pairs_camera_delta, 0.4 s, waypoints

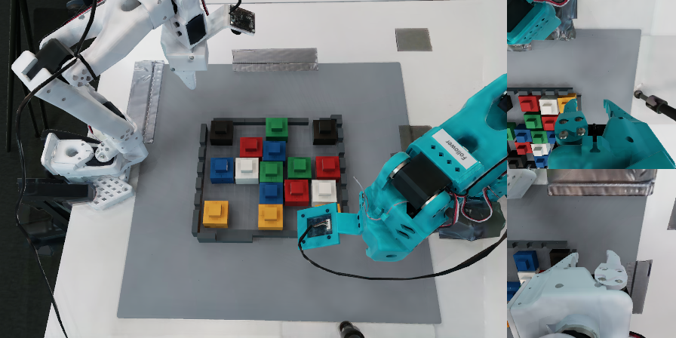R -84 -134 589, 4 45 89, 2 -89 45, 32. L 132 74 479, 2 45 89, -2 89 -45, 34. Camera 547, -3 -44 -90

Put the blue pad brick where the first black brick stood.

R: position x=-2 y=-1 z=+1 rotation rx=+0.1 ry=+0.1 rz=-0.2 grip=+1 | L: rotation rx=-0.1 ry=-0.1 rz=+0.0 grip=+1
